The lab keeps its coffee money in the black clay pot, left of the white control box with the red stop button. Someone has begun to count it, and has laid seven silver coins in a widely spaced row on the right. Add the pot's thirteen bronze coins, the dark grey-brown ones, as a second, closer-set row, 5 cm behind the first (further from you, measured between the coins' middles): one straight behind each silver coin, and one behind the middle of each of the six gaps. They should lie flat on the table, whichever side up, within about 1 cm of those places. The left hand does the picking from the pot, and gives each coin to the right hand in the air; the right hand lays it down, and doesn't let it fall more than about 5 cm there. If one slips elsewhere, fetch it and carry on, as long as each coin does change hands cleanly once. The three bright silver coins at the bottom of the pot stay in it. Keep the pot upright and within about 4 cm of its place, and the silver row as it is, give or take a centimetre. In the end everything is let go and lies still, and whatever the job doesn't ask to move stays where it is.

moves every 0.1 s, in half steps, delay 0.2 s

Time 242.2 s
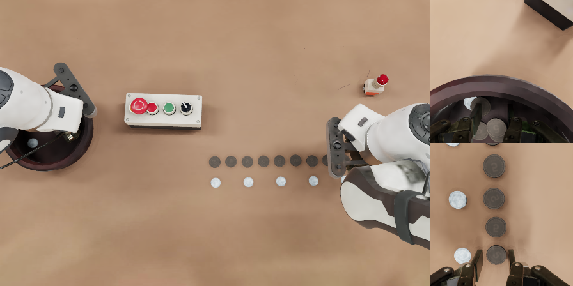C579 R587721281499600500499500600038e599563214 L419716305498599510558509419038e361572233

L483430498492454503500
L481436506492448503500
L479440510489446504500
L482444513489444504500
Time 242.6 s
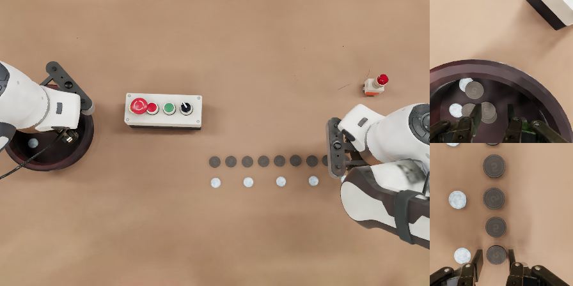C579 R587721281499600500499500600038e599563214 L418710299496600502572504430038e360570229

L482446513489444504500
L481448515490444502500
L480448512490442502500
L476448512491442504500
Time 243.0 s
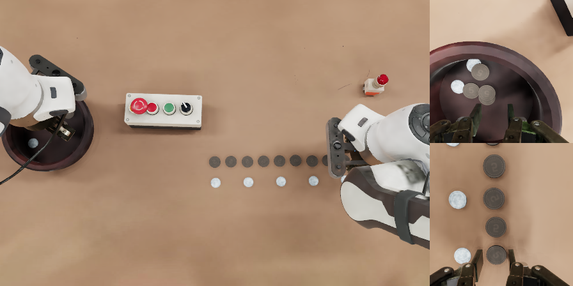C579 R587721281499600500499500600038e599563214 L416707297495600492587500451038e359568227

L474448512491442504500
L472448511491442504500
L473452513492450503500
L472456515494458504500
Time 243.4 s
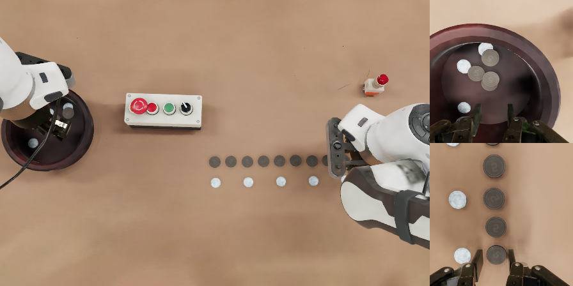C579 R587721281499600500499500600038e599563214 L414703294497598483597499476038e358568227

L473458518496462503500
L478460518498466504500
L482464522501476503500
L484468523503484504500
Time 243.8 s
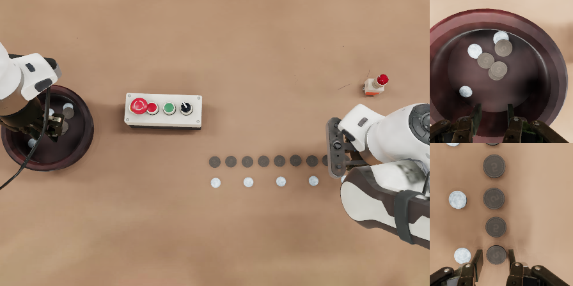C579 R587721281499600500499500600038e599563214 L412701292500597478600498492038e357567226

L487470525504488502500
L487470525504490502500
L487470527504492502500
L487470527504492502500
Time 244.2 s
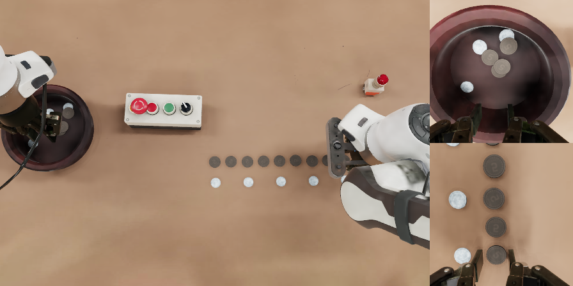C579 R587721281499600500499500600038e599563214 L412701291500597476600499497038e356567225

L487474525504494502500
L491480518
L496492509
hold
